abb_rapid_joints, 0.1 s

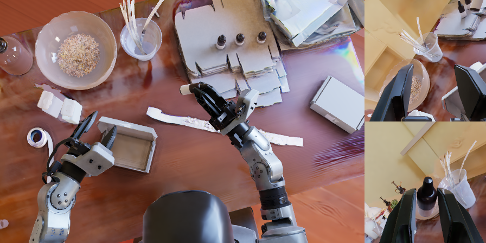R joints -14 -7 2 -9 49 17 29, 324 -51 172, 79 59 15, 53 -53 -67, 20. L joints 12 58 21 -46 -23 21 -26, 267 151 210, 79 -53 -31, -60 -57 -56, 44. Camera 118 11 1029, 16 -2 -99, -12 -99 0
T_ROB_R: MoveAbsJ [-13.9,-7.2,1.7,-8.9,49.1,17.2,28.8], vmax, fine, tool0;
T_ROB_R: g_MoveTo 19.6;
T_ROB_L: MoveAbsJ [12.0,58.1,20.6,-46.4,-22.6,21.1,-25.5], vmax, fine, tool0;
T_ROB_L: g_MoveTo 44.3;

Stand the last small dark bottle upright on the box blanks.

T_ROB_R: MoveAbsJ [-18.5,-7.4,3.0,1.4,38.3,11.6,25.6], vmax, fine, tool0;
T_ROB_R: g_MoveTo 6.0;
T_ROB_L: MoveAbsJ [27.3,48.4,38.2,-42.7,-27.5,15.6,-34.0], vmax, fine, tool0;
T_ROB_L: g_MoveTo 45.5;
